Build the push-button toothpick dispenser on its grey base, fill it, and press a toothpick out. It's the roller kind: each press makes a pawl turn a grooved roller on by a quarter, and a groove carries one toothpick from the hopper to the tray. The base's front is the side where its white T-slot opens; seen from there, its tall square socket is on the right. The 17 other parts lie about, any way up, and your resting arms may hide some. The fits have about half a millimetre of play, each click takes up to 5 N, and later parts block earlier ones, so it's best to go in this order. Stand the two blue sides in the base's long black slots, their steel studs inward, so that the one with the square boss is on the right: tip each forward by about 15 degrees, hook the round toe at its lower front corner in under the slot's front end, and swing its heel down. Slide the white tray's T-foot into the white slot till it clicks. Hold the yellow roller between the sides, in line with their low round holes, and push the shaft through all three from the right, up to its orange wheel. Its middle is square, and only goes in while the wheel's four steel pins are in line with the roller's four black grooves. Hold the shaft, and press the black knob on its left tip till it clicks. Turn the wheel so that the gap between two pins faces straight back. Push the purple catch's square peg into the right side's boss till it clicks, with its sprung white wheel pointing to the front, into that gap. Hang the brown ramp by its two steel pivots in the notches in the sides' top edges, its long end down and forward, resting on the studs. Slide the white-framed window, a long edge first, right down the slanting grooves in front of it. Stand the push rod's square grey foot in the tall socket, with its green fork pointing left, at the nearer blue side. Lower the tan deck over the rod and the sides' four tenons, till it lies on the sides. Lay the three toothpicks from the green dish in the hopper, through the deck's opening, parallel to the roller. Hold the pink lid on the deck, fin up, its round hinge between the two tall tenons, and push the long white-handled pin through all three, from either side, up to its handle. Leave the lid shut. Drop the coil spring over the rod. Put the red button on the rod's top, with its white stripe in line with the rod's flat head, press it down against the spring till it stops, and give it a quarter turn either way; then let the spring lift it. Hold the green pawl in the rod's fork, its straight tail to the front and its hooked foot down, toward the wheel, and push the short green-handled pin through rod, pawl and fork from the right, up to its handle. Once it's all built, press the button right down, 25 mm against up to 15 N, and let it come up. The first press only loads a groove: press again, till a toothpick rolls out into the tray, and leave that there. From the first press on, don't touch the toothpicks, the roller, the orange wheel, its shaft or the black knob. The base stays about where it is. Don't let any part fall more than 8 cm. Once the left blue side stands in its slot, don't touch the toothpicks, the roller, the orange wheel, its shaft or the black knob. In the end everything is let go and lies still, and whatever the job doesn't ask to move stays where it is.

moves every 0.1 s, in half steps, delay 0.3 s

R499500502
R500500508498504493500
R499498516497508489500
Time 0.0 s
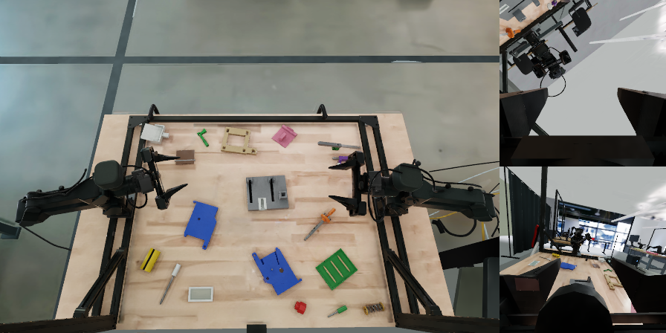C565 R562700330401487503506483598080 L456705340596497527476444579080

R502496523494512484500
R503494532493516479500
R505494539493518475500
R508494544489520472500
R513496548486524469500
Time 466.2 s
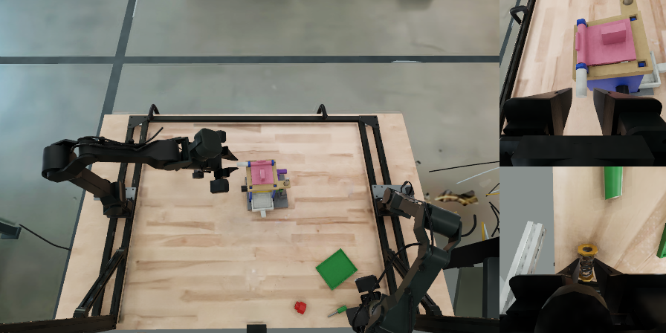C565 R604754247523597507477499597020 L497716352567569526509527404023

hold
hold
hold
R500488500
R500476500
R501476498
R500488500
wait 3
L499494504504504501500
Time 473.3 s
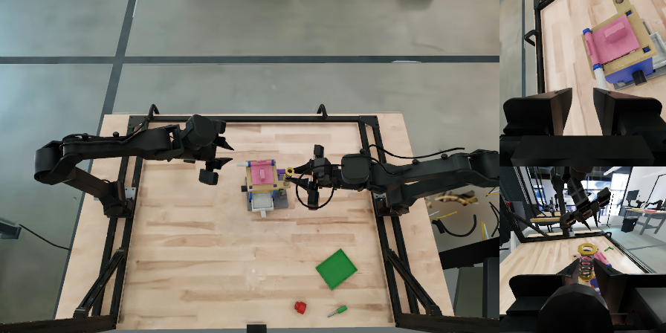C565 R533704336405524519519500598020 L493705355567569529487549414023

R500508500
R499512502
R500514500
R500510500
R500510500
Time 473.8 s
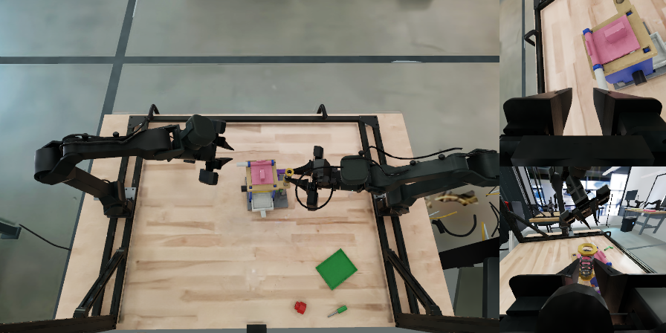C565 R533706337405524520520500598020 L493705355567569529487549414023

R500512500
R502512501
R502510501
R500506500
hold
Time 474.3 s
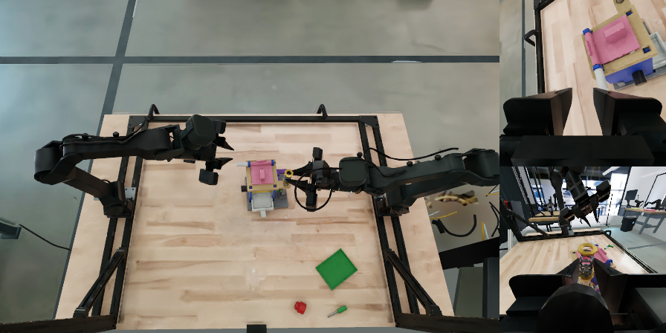C565 R533708337405524520520500598020 L493705355567569529487549414023

hold
hold
hold
hold
hold
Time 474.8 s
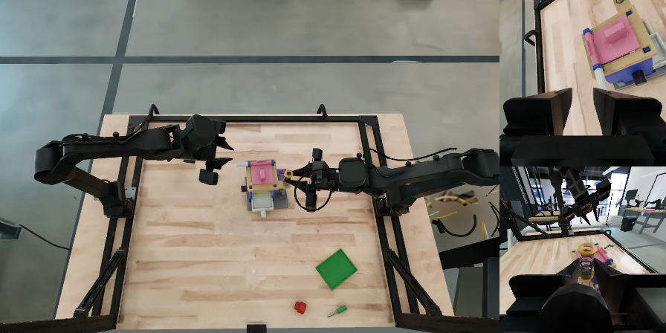C565 R533709337405524520520500598020 L493705355567569529487549414023

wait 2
R500504500
R500510500
R500512500
R500510500
R500508500
R500510500
R500506500
R500506500
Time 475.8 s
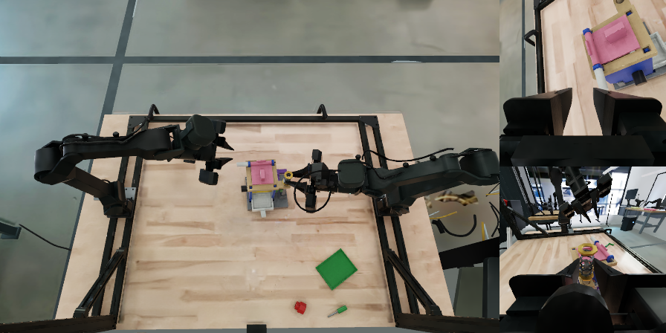C565 R533711337405524520520500598020 L493705355567569529487549414023

R498506499
R498508499
R500510500
R500510500
R500510500
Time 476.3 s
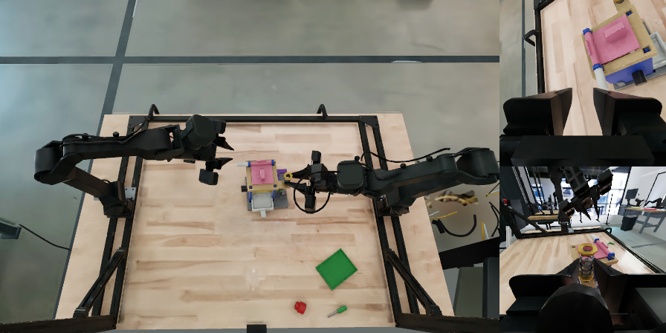C565 R533713337405525520520500598020 L493705355567569529487549414023

R500508500
R500504500
hold
hold
hold
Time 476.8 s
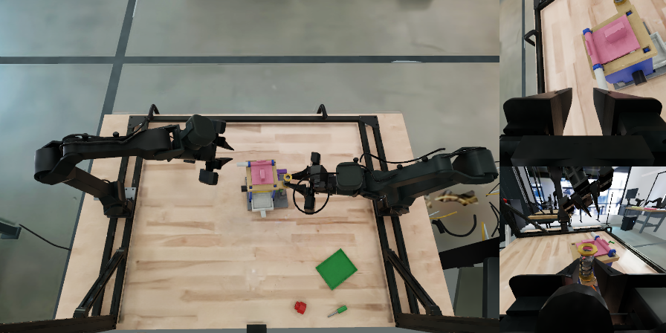C565 R533716337405524520520500598020 L493705355567569529487549414023

R500500500500500500514
R499500502500500500512
R500500500500500500510
hold
hold
hold
